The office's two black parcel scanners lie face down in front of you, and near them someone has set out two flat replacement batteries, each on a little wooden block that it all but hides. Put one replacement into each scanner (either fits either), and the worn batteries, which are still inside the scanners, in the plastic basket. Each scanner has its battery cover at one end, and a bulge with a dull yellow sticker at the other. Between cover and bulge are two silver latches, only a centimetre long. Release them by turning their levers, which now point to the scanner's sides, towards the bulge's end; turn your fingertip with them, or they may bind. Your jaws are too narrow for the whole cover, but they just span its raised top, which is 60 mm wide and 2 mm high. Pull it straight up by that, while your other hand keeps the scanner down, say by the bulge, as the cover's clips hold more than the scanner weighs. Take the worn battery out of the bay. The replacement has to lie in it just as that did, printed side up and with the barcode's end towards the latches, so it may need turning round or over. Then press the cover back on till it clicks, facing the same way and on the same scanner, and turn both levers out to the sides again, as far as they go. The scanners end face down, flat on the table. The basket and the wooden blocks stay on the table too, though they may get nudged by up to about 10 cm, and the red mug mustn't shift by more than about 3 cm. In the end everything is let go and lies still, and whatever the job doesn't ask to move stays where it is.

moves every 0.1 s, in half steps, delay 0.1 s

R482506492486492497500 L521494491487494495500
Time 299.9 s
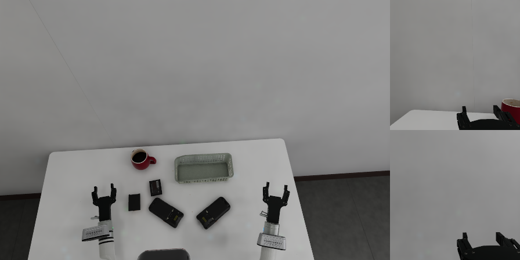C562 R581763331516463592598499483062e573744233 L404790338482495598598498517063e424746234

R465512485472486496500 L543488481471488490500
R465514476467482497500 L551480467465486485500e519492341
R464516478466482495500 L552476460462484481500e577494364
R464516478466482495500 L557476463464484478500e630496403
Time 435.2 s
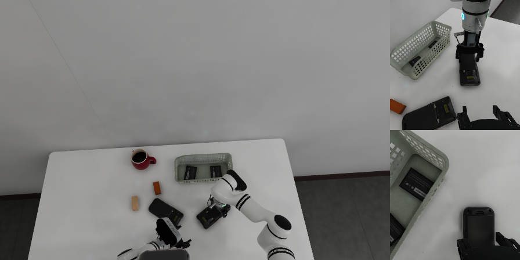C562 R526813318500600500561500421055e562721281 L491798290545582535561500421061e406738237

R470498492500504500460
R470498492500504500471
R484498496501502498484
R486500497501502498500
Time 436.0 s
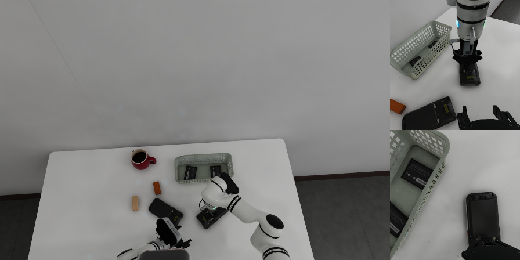C562 R518813315500600500556500417000e557722281 L491798290545582535561500421061e406738237

R489498499500502500500e497488510
R486496501
R489500499501502498500
R492500498
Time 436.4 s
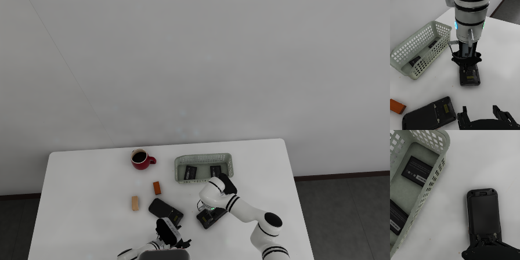C562 R515813315500600500555500416000e556720282 L491798290545582535561500421061e406738237

hold
hold
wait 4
R502508501
R501516503500502500500
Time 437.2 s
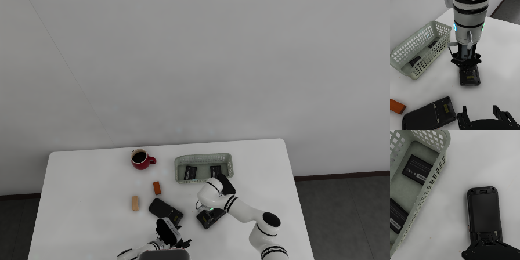C562 R515813315500600500555500416000e555720282 L491798290545582535561500421061e406738237

R499516502
R497514501
R498512499
R498510499
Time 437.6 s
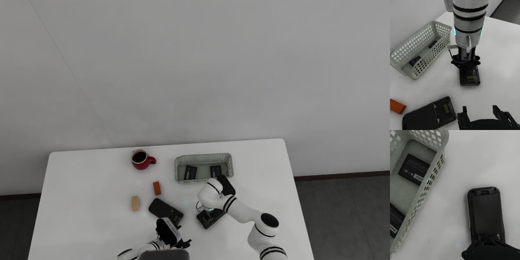C562 R515816315501600500554500416000e554721282 L491798290545582535561500421061e406738237

R500506500499510502500
R500506500499520502500e504494505
R500506500500560500500e503500499
R500506500502594501500
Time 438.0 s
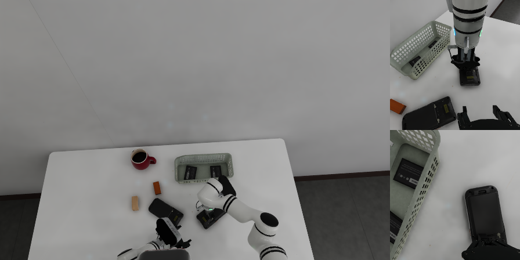C562 R515816315500600500540500408000e554721282 L491798290545582535561500421061e406738237

R501506498500600500500
R502506497500602500500
R502506497500598500500
R502506497500594500500
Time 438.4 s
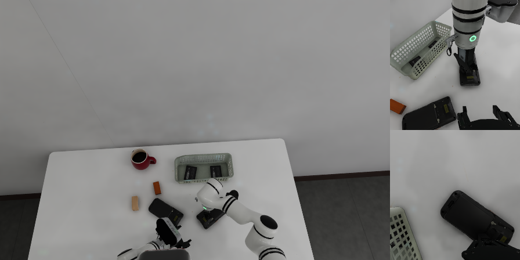C562 R515816315500600501464501407000e553723280 L491798290545582535561500421061e406738237

R502506497500572500500
R502506497499548502500
R503506495499534502500
R503506495498526499500
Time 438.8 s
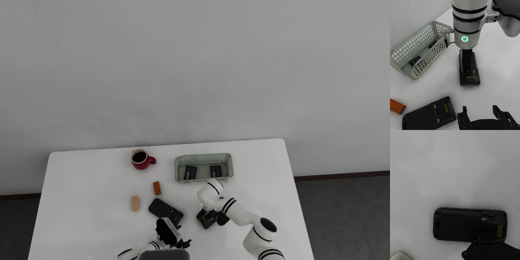C562 R515816316499600501423500437000e552724279 L491798290545582535561500421061e406738237

R505506496498520499500e503494506
R505506496498514499500e508492507
R508496498498508499500
R512486500
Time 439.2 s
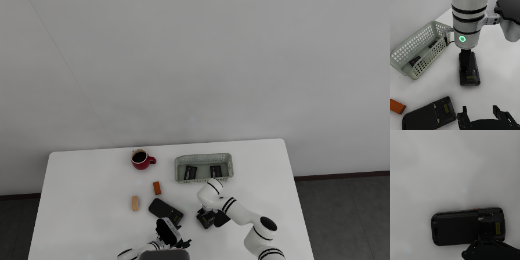C562 R515816315500600500416500445000e553723280 L491798290545582535561500421061e406738237

R509488500500460500500
R502498501499420502500
R500502500499414502500
R498498503502414501500
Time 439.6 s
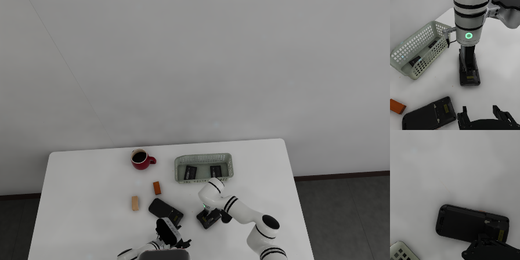C562 R516815315501600500444500417000e554722281 L491798290545582535561500421061e406738237

R498498503502412501500
R496498503499410502500
R496498503499412502500
R498498503502414501500
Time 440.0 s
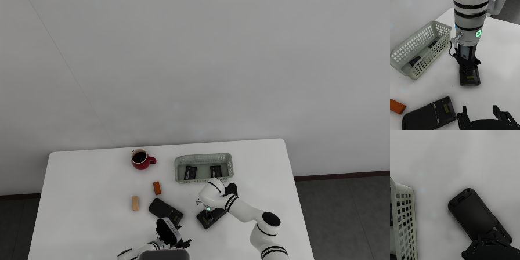C562 R516815315500600500511500401000e555720282 L491798290545582535561500421061e406738237

R499498502502412501500
R497498501500412500500
R507498488500452500500
R517498470499492502500
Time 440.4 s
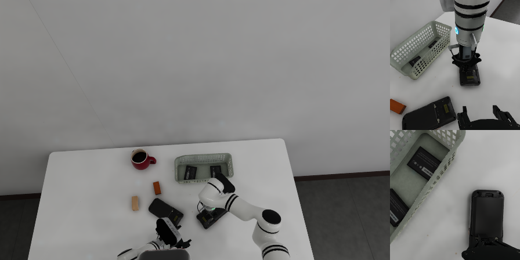C562 R516815315500600500567500426000e557718284 L491798290545582535561500421061e406738237

R526502462
R526502466
R515506481
R507510495
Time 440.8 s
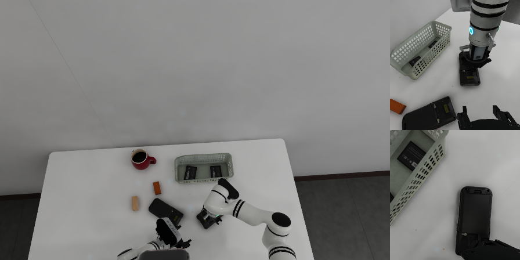C562 R520815308500600500568500427000e563720282 L491798290545582535561500421061e406738237

R500510500
R498512499
R498508499500490500500
R498506499502480501500
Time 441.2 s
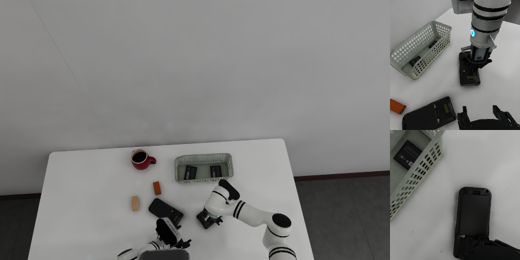C562 R521816308500600500569500428000e564720281 L491798290545582535561500421061e406738237

R498506499502442501500
R498506499499406502500
R498506499499398502500
R498506499499400502500
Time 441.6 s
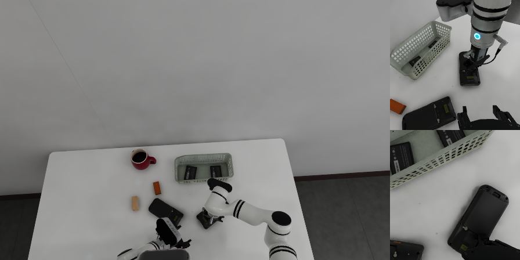C562 R521816308500600500599500483000e564718283 L491798290545582535561500421061e406738237

R499506497500404500500e502500501
R499506497500408500500e501502498
R499506497499430502500
R499506497499452502500
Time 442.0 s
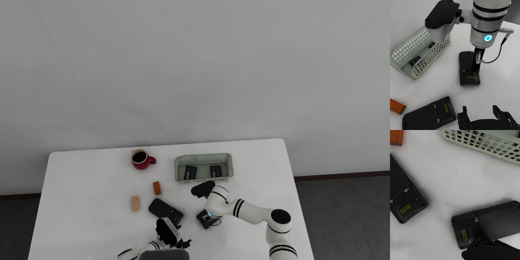C562 R521816308501600500590499544000e564716284 L491798290545582535561500421061e406738237

R499506497499468502500
R499506497500476500500
R501506498500482500500
R501506498500486500500
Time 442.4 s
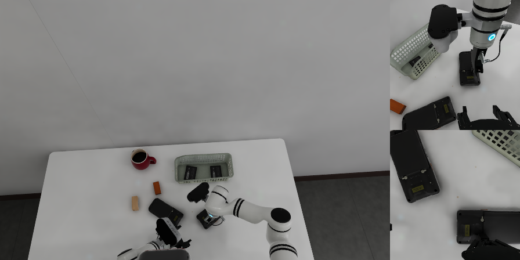C562 R520816308500600500575500566000e564715285 L491798290545582535561500421061e406738237

R504496500500494500500
R508488502
R515468494
R519452483
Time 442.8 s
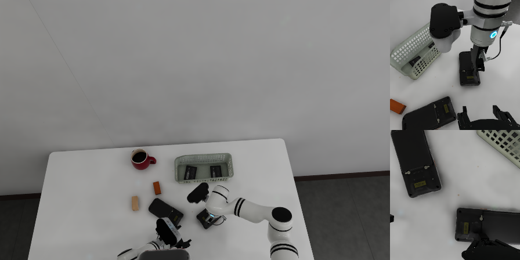C562 R522813308500600500574499568000e566714285 L491798290545582535561500421061e406738237

R514470487
R506492497
hold
hold
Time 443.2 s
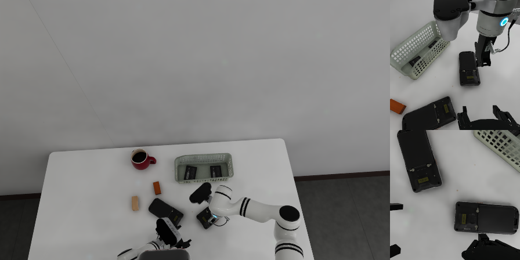C562 R523809307501600500573499568000e570711285 L491798290545582535561500421061e406738237

R512482495499500502540
R525464493499500502540
R534456496500500500540
R534456496500500500532
R534456496500500500519
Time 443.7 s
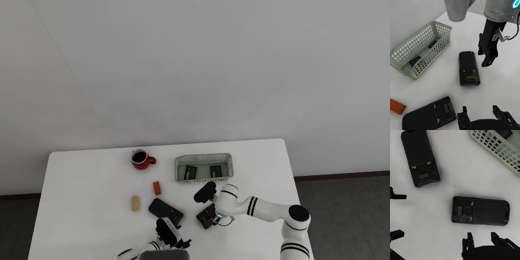C562 R529801306500600500573500568053e576707285 L491798290545582535561500421061e406738237

R535456495500502500508
R532458495
R530462496
R517480498
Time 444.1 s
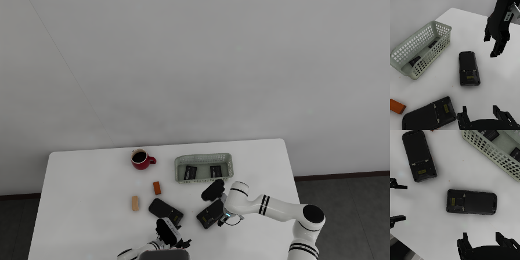C562 R534793305500600500573500568061e582702284 L491798290545582535561500421061e406738237

R508494498
hold
hold
hold
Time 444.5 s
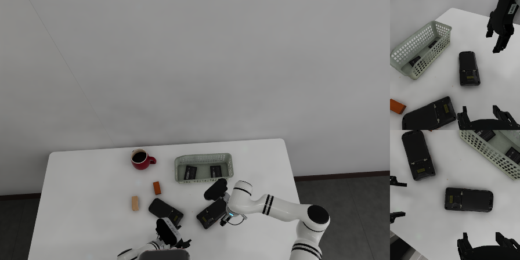C562 R536792305500600500573500568061e584701284 L491798290545582535561500421061e406738237

hold
hold
hold
hold
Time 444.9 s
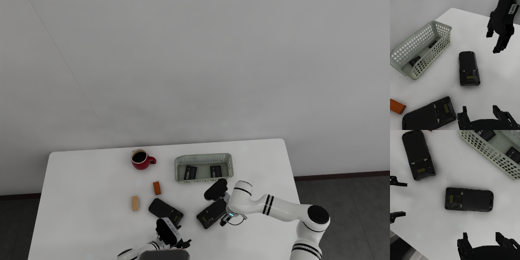C562 R536792304500600500574500568061e584701284 L491798290545582535561500421061e406738237

hold
hold
hold
hold
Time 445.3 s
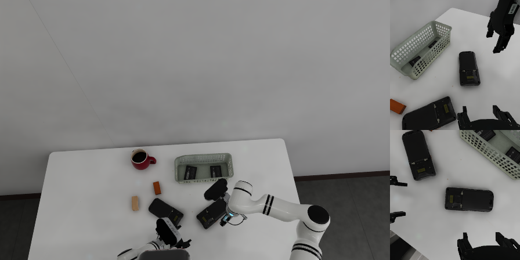C562 R536792304500600500574500568061e584701284 L491798290545582535561500421061e406738237

hold
hold
hold
hold
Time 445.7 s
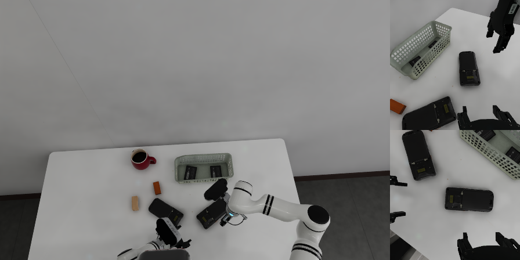C562 R536792304500600500574500568061e584701284 L491798290545582535561500421061e406738237

done
